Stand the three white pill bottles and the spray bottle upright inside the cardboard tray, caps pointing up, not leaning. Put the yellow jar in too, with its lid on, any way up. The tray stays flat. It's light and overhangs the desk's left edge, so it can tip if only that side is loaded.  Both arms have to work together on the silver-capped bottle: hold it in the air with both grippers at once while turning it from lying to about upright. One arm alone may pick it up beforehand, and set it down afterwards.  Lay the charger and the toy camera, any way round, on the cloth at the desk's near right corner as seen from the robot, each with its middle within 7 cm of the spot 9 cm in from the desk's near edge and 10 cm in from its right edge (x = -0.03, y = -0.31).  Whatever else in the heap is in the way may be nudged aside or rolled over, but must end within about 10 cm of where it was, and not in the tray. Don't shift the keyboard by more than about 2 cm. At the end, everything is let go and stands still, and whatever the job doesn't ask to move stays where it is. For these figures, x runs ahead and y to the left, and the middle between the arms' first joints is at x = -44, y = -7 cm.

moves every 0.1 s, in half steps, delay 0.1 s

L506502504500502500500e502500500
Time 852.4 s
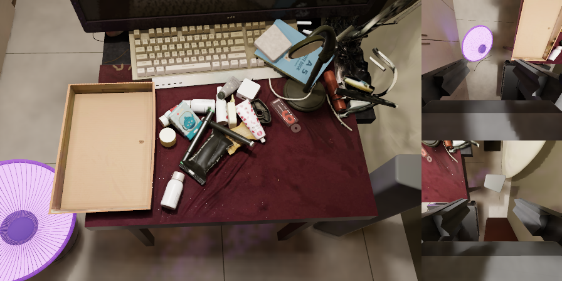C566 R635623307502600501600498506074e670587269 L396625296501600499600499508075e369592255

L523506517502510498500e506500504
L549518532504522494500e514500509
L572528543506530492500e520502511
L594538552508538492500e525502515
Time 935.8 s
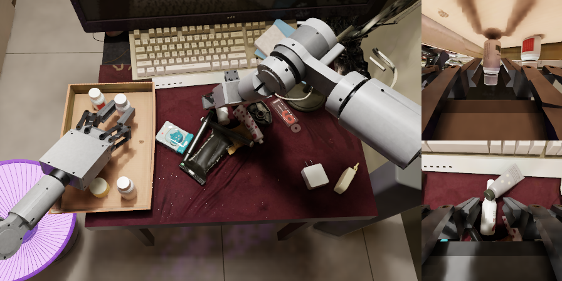C566 R515685355485591539597506522041e584585273 L458675345537535586408504538033e387579275

R501504484 L500508498
R502504490500500500495 L500506500500500500514
R502502498500500500495 L500502500500500500511
R500500500500500500491 L500500500500500500508
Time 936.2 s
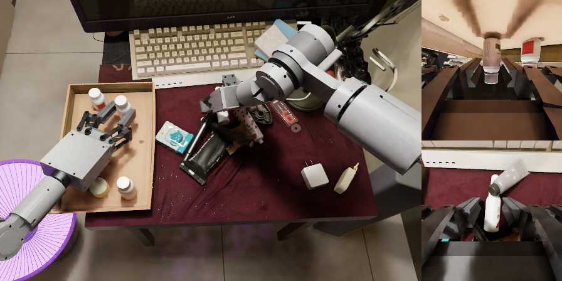C566 R513685353484591539597507523037e584586272 L458676345537535586408504538039e388580275

R500500500500500500491
R500500500500500500491
R500500500500500500491
R500500500500500500491
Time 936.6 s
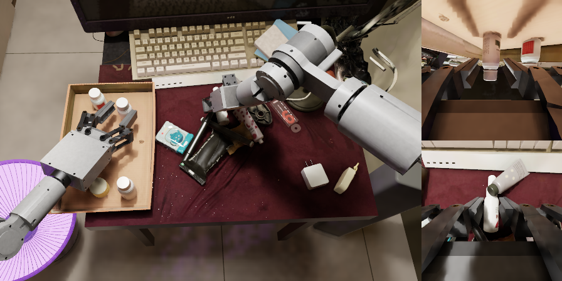C566 R513685353484591539597507523027e584586272 L458676345537535586408504538044e388580275

R500500500500500500495
R500500500500500500495
R500488500500500500495 L496492492
R500478496500500500505 L493484484
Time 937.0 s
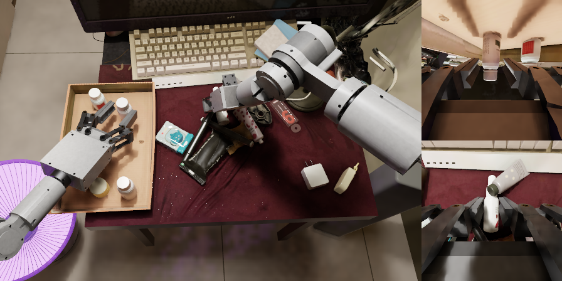C566 R513684352484591539597507523026e585586272 L458675344537535586408504538044e387579275

R502476496 L491482484
R502474498 L491480484
R502480496 L493482484
R500480494 L494478490
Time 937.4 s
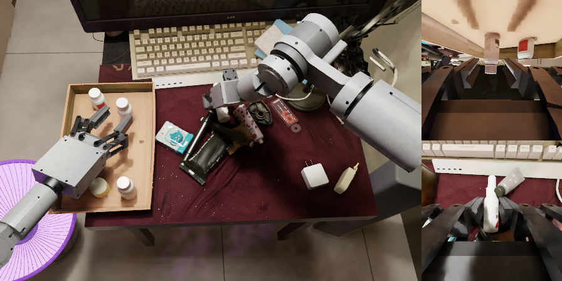C566 R513679352484591539597507523026e587587273 L456672340537536586408504539044e383577275

R502482492 L498474496
R502482492e502510490 L498472498
R502482492e501510488 L498472498
R500488492 L498478500
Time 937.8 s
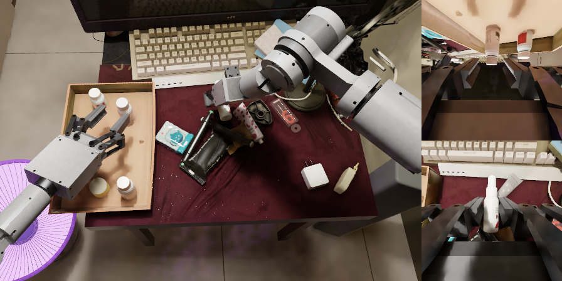C566 R514675350485591540597506523026e589589272 L456667338538536585408504539044e381574276

R500488490 L498478500
R500482490 L498474498
R500482490 L498472498
R500482492 L498472498
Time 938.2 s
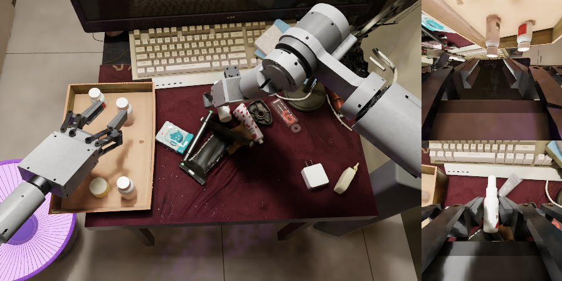C566 R513671348485591539597506523026e590590272 L456662338538536585408504539044e378571277

R502486494 L496478498
R502494498 L498490500
hold
hold
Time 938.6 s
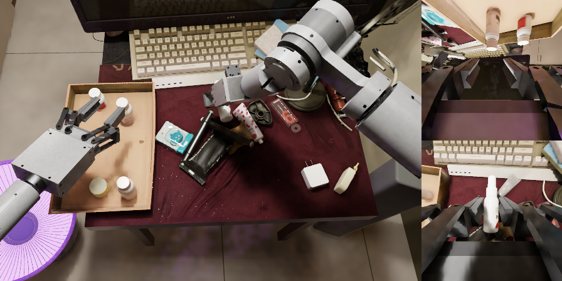C566 R513669347485591539597506523026e591591271 L455659338538536585408504539044e376568278

hold
R494496496506494502500 L506494498494504502500
R488492491514490505500 L512488497486508501500
R489490487520488507500 L516482499482510503500
R485488485522484509500 L518480499480512503500
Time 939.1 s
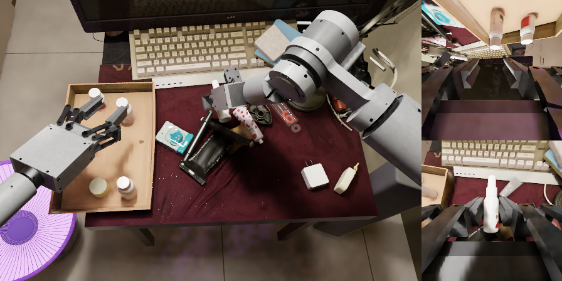C566 R512668346480587545596507528026e594595269 L457657337540542581409506542044e374564279

R491494488516488505500 L512482503484510501500
R491492488516490505500 L512484501484510503500
R484486489522486507500 L518480499480512503500
R490492490516488507500 L514482501484508503500
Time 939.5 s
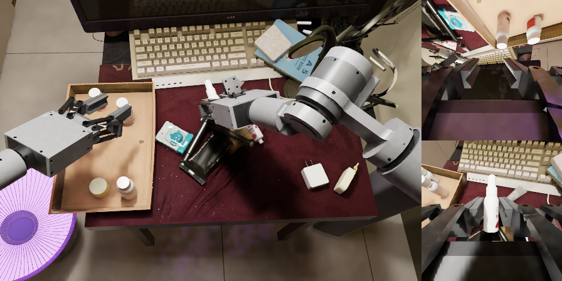C566 R509665344471579554592507539026e602602264 L461654337546554571413511548044e370551283

R488492489516488507500 L514482501486508503500
R485488487522486507500 L518480495480512503500
R489492487516488505500 L514480501484510501500
R489490487516488507500 L514480501484508501500
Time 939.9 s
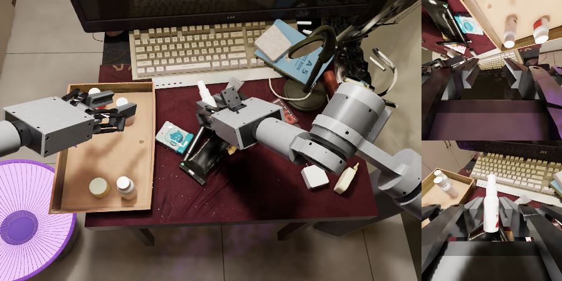C566 R506663341461569561587506549026e610607259 L465649336550564558417516554044e369538285

R485486487522486509500 L516482497480510505500
R491492488518488505500 L514480501486510503500
R489490487516488505500 L516480501486510501500e506460504
R485486487520486507500 L516482497480512503500
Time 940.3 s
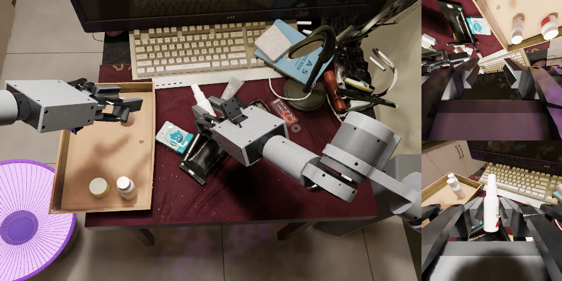C566 R503661339453559565582503557026e616610256 L467647335552572547420521556044e370529286

R488490489518490507500 L514482501484508503500
R488490489518488507500 L516484495484510503500
R485488485520484507500 L518480497480512503500
R489492487516488505500 L514480501484508503500
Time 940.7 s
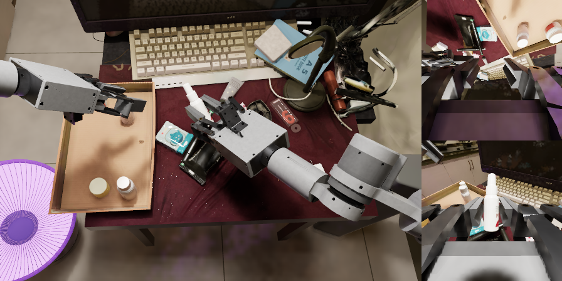C566 R499657337443546568576499564026e621612252 L470644334553579532424527559044e373521288

R488490489516490507500 L516484495484510503500
R485486485522486509500 L520480497480512503500
R489490487518488505500 L514484495484510503500
R488490489516488505500 L514484493484510503500
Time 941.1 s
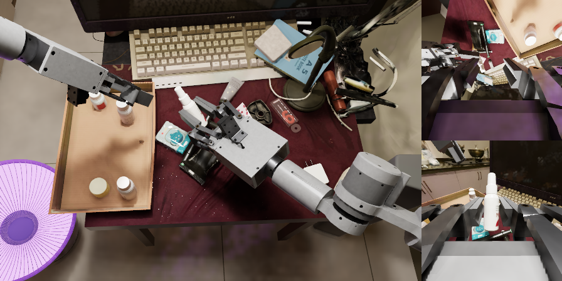C566 R496655333434533567569493572026e624614247 L474640334553583517428533561044e380514290

R485486487520486507500 L516480497480512503500
R487488487516490507500 L514484495484510501500
R487490485518488507500 L516486495484508503500
R485488483522484507500 L518482495478510505500
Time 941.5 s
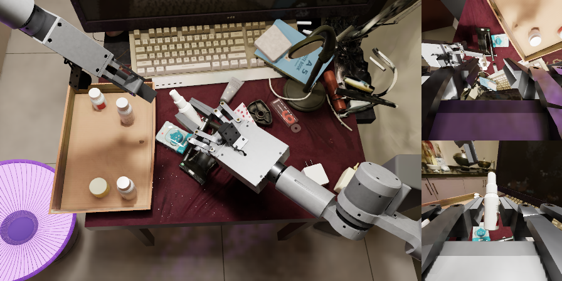C566 R493652332426520565563486576026e623616241 L476637332551586501431540561044e388513292

R487492485516488505500 L516484495484510503500
R491494488512492505500 L512488499488508501500
R489490487514490507500 L512488497484508501500
R492490494508494504500 L508490496490506502500
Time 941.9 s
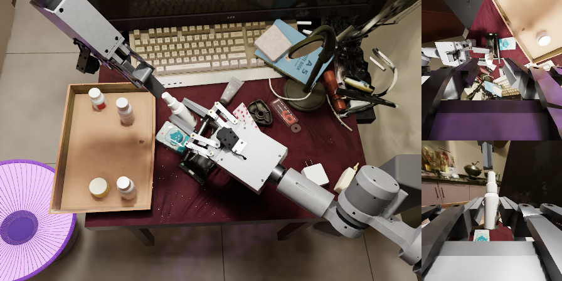C566 R491650330421511561558480579026e620618234 L480633332550586489435546560044e395513294

R498492498 L502492496
R500494500 L500494498
hold
hold
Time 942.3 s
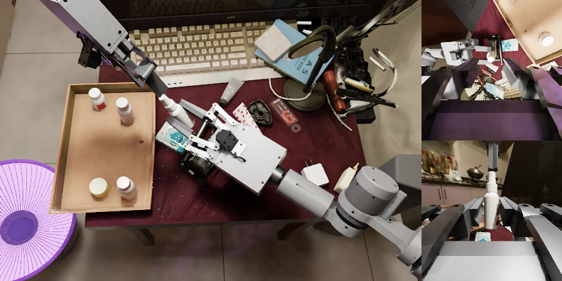C566 R490648329420508559557479580026e618618232 L481632332550586485436547560044e398514294

hold
L506512496
L510520496
L512522495
L512518495
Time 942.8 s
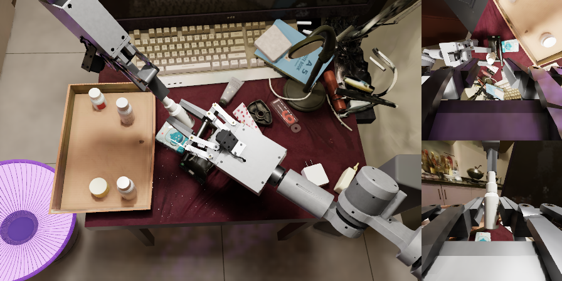C566 R490648329420508559557479580026e618618232 L482635331549586485435547560044e400516295

L510516494
L508516494
L506516496
L506514496
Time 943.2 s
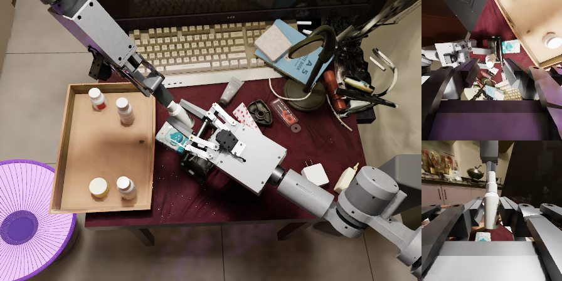C566 R490648329420508559557479580026e618618232 L483638330549586485435547560044e401518295

L508512496
L506510498
L504508498
L504508498
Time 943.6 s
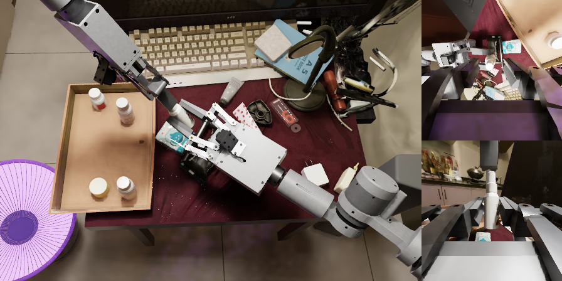C566 R490648329420508559557479580026e618618232 L485640330549586485435547560044e402520295

L506508498
L506508498
L504506498
L502506498
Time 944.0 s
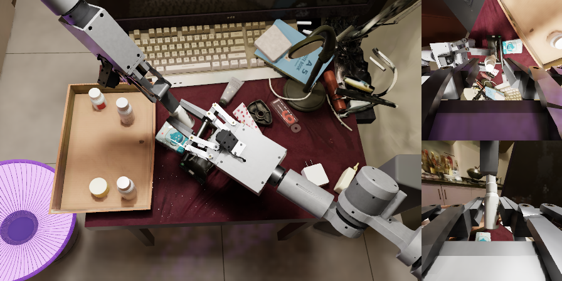C566 R490648329420508559557479580026e618618232 L486642330549586485435547560044e403521295

L502506498
L502506498
L502504500
L502504500
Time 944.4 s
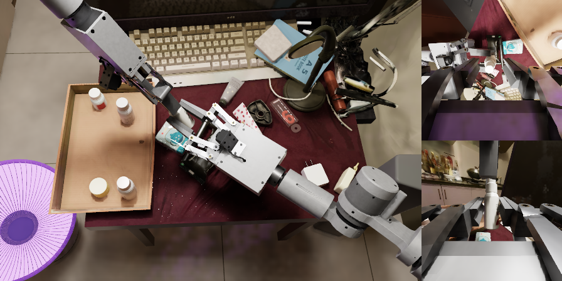C566 R490648329420508559557479580026e618618232 L486643329549586485435547560044e404522295

L502504498
L502504498
L502502500500500500495
L502502500500500500495
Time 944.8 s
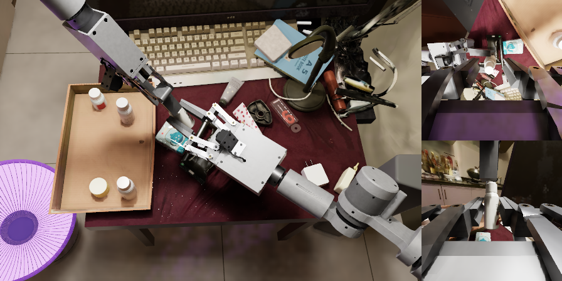C566 R490648329420508559557479580026e618618232 L487644329549586485435547560042e404522296

L500500500500500500491
L500500498500500500491
L500500498500500500491
L500500500500500500491
